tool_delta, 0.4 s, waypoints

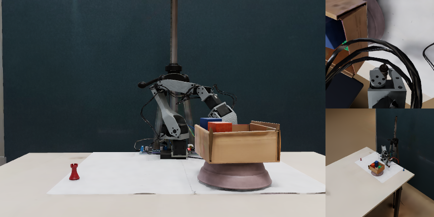R 140 70 563, 52 79 -33, -16 47 87, 14. Camera 141, 0 5 100, 100 0 0

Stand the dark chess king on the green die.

R485448459515510412486
